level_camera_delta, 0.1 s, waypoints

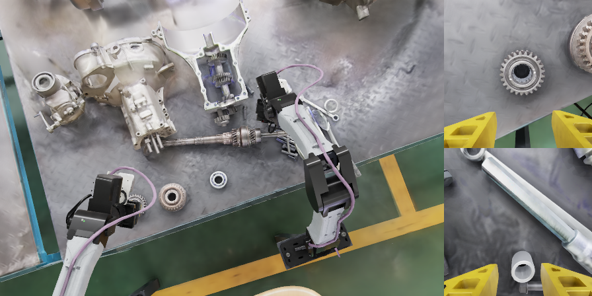R 151 1145 355, 1 97 25, 99 1 -10, 32. L -264 1051 60, 3 98 21, 99 0 -15, 42. Camera 1187, 0 98 21, 100 0 0

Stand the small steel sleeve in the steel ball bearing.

R502514493497497498501 L500500500501501499499
